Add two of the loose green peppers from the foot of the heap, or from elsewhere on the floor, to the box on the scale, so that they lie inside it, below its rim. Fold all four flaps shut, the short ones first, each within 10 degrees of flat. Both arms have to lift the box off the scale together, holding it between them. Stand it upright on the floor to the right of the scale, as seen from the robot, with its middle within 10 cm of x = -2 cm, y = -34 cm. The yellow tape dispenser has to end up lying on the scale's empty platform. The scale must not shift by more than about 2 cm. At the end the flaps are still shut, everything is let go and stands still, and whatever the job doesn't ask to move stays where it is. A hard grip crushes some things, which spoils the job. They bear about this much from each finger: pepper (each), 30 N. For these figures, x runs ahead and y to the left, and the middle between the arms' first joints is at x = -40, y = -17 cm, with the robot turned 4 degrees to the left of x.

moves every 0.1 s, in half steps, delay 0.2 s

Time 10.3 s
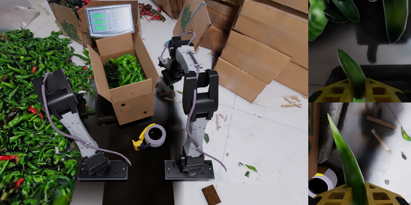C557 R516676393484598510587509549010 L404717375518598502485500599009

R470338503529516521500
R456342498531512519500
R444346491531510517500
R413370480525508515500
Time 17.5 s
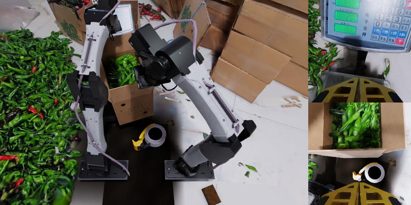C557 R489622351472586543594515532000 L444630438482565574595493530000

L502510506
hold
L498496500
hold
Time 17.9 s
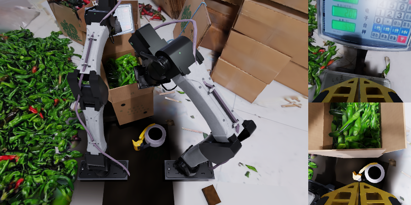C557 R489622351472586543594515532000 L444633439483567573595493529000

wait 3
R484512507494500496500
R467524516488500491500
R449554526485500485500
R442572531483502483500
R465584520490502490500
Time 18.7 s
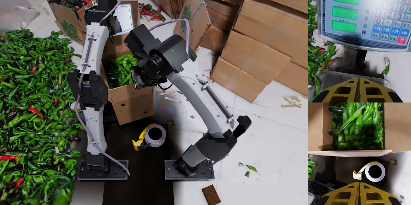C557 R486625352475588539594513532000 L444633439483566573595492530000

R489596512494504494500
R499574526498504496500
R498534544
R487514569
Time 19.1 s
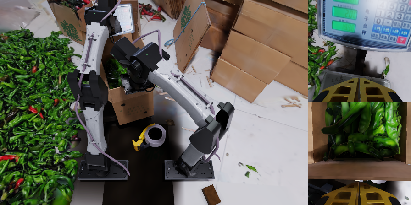C557 R478642356480592533594510531000 L444633439483566573595492530000

R484528587
R478552583
R481560569
R494558540
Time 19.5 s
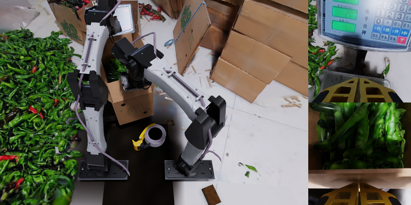C557 R475648366480592534595510529000 L444633439483566573595492530000

R505564518496496496500
R508558510494496494500
R508550508496496496500
R510542504494498496500
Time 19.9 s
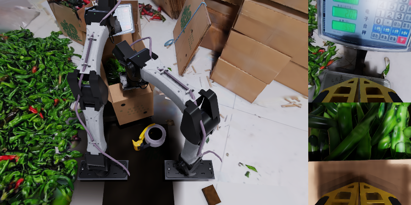C557 R473656373479591537595510530000 L444633439483566573595492530000

R514542499490498492500
R514522497488498491500 L500518498
R516502497488498491500 L500538498
R518460503490498494500 L503558486
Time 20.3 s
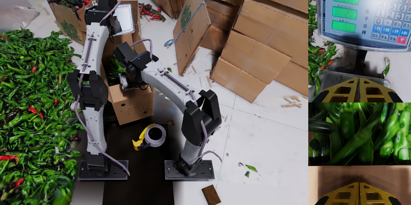C557 R472656374476589539594512531000 L444633440483566573595492530000

R518422511494498496500 L503554476
R532386534502498508500 L515552445492500502500
R554370547507498518500 L524556423486500501500
R583386556507496524500 L530562407482498501500
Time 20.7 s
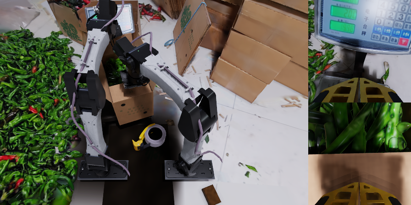C557 R475653372482593532595508530000 L444637440483561577595490530000

R593408558503492526500 L536560408484498501500
R590448554495488528500 L540544414494500502500
R580476550489486529500 L538522416
R552496535489484527500 L527528431
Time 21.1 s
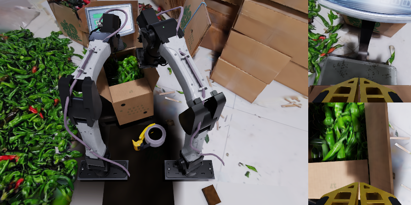C557 R491633382473590535595519525000 L447648425482568571595493531000

R529498523491484526500 L521548447
R506492508497484518500 L514558467
R496486504501488512500 L511556476
R496486502504492508500 L511540484
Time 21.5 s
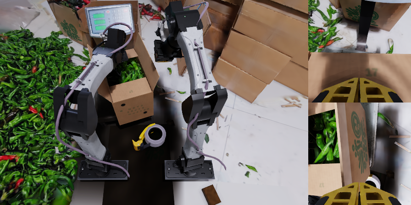C557 R502634387463589527592531524000 L451654416482566573595492531000

R500488502504494506500 L511550482494500502500
R502488502504496504500 L511548482490502502500
R502490504502496504500 L511548482488502501500
R502490504 L511528482486504501500
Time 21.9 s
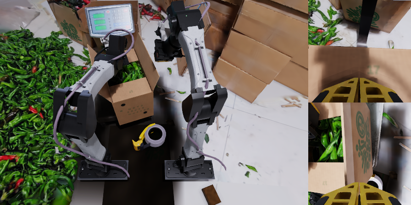C557 R501633387459587526590534526000 L451656415481562576594490532000

R502494504 L511506482484504501500
L507466482484504501500
L503426488488504499500
L488400493492508496500
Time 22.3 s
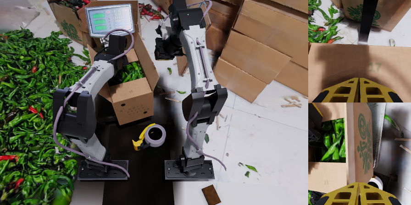C557 R501632388457586526589535528000 L450656413480565574594492532000

L476390495492510492500
L451412486485512487500
L443428483481516485500
L439448481479520477500
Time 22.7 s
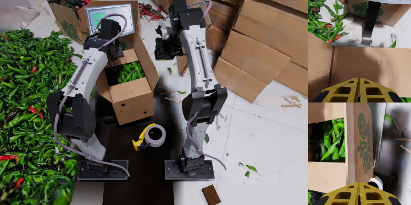C557 R501632388457586526589536528000 L446641409482572567594493533000

L439458479479522469500
L443478477480522459500
L449494478480522451500
L473508487484520455500
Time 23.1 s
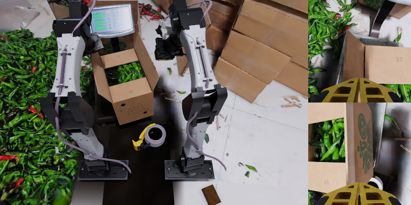C557 R501632388457586526589536528000 L430632402491582557593487535000

L490512500492520460500
L512504507499518474500
L518498509503516484500
L520494507502514490500
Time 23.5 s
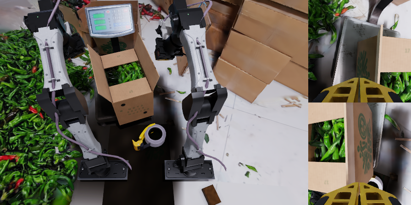C557 R501632388457586526589536528000 L420633398509588547589471535000

L516496505502510494500
L512500507500508496500
L510502506500508496500
L508502504500506496500
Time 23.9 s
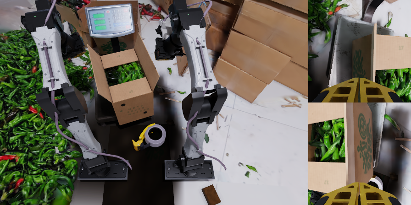C557 R501632388457586526589536528000 L422632399515586548589467532000

L506502502
hold
hold
hold
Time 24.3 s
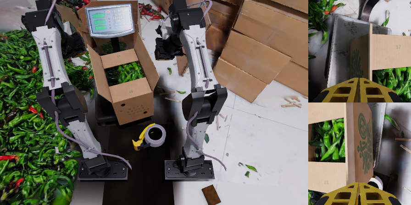C557 R501632388457586526589536528000 L423633399517586548589466530000

hold
R498520498 L500520500
R498540498 L500542500
R492558490 L512556499
R489554479 L526548491
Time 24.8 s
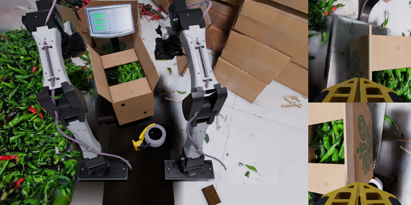C557 R501634389457586526589536528000 L422635400518586548589465529000

R462526466 L554516499
R436506457 L580498506
R414498452 L595492515
R412502452 L593498514502492502500
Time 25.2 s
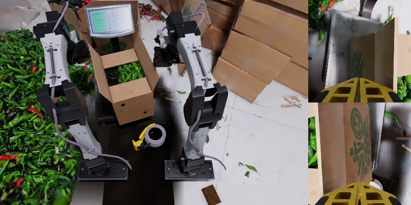C557 R498643389457587525589536528000 L426644402519587546589465529000

R424520456500506500500 L584516512500490502500
R432536459500508498500 L574534511500488502500
R452554466500508498500 L554552505498488504500
R467562468498508498500 L538560498498488504500
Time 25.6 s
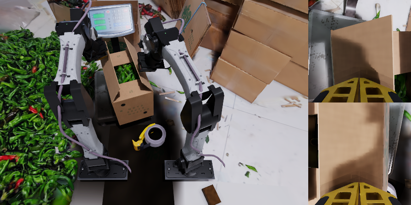C557 R483646384456586525588536531000 L442646408521586547590464525000

R487556475498508498500 L520552491498488504500
R495546478500506498500 L509540486500490504500
R499534482 L505532484502492504500
R499546478 L505544484498494504500
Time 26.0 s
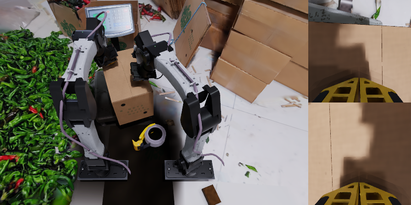C557 R477655381457587525589536529000 L449655410520586546590465527000

R499544478494500494500 L505544484494494504500
R501544478490500492500 L505544482490496504500
R501524478490500492500 L505522482488496503500
R501506478490500492500 L505498482486496503500
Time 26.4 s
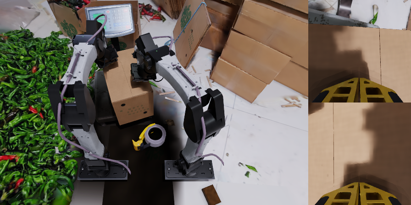C557 R476655382454583531588538529000 L449655410519583552589463526000

R505476482492498492500 L495466482488488499500
R506450490494498494500 L486436489496480494500
R536450504498496496500 L459440484505454478500
R568462507500494496500 L437464475508434466500
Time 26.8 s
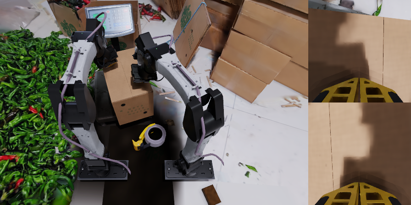C557 R478654379457587525589536527000 L449653407519587546588464530000

R596502509496492496500 L416502458506418454500
R600526507496490498500 L419522444507412446500
R576550498498486500500 L439550445506424448500
R553570484496486500500 L454570452504434452500
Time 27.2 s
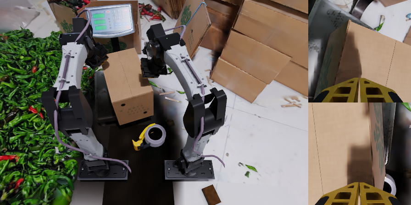C557 R491650381461589522591534523000 L438650404516582555569451553000

R517570481500486502500 L484580465502458466500
R499560480504488504500 L501582476497476478500
R491546480504490504500 L509566482499488488500
R493538478504492502500 L509552486500492494500
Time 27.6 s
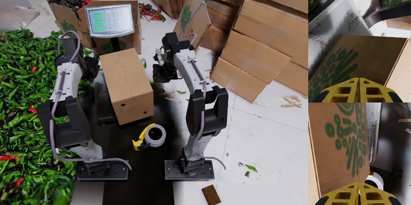C557 R500661382461590518591534523000 L430660399513577563542438567000

R493518482504494502500 L509530488500494496500
R495504482504494502500 L507514488500494496500
R495494484504496502500 L504504490
R495494486504496502500 L504504490
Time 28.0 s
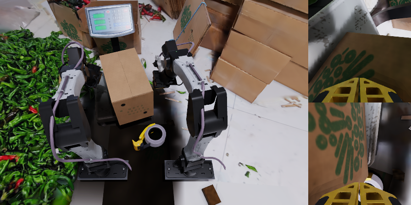C557 R500669381461590517590535525000 L430670398514577563537437569000

R493494484504496502500 L505504488
R495494486504496502500 L505502488
R497494488504496502500 L504498490
R496496494 L502492496
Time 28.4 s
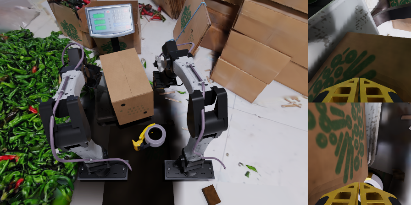C557 R500669381460590518590535525000 L430671398514577563535437569000

R496500496 L500494498
R496502498
hold
hold
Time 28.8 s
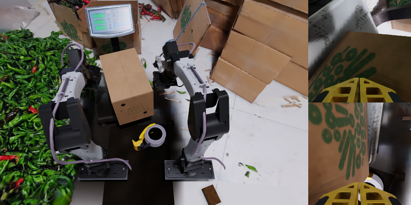C557 R500668379459589519590535527000 L431670397514576564533436569000

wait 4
R484498493500498504500 L518498505500506500500
R469496487498496508500 L536498508500510496500
R453490474495496514500 L551492512502520490500
R447488467491498520500 L565490515505530484500
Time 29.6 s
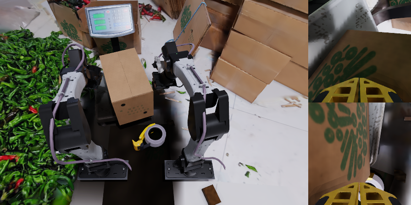C557 R498668379458589518589536529000 L432670397514576563534436569000

R446488457491510518500 L567488523505540484500
R440490447489518518500 L569488533505550484500
R431490435485528519500 L576488544505562484500
R427494432483536519500 L580492548505570482500
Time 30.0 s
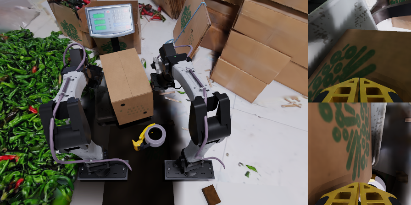C557 R497668377460589523590534526000 L433670398515576563537437568000

R423496434483546519500 L584492548505576482500
R423496440485554517500 L588492546507582480500
R424496448485560517500 L592490546509584480500
R426494456487566517500 L594490542509584480500
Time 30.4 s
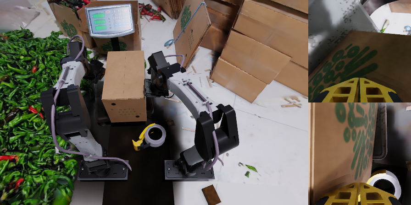C557 R491668370464589529593534513000 L435670404526577558548438562000

R426496464491566516500 L598490539509582480500
R429496473493566516500 L600490535511578480500
R439496485495562514500 L597492529511572480500
R444496497497560512500 L593492524511564480500
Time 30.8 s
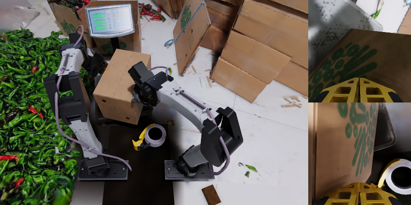C557 R481667361474589537593534483000 L439670413544578545565438545000

R453490510500548510500 L585494516509554480500
R459488516502540510500 L580494510507544480500
R467484520504528510500 L574496503505534480500
R471484521506518510500 L570496499503528480500
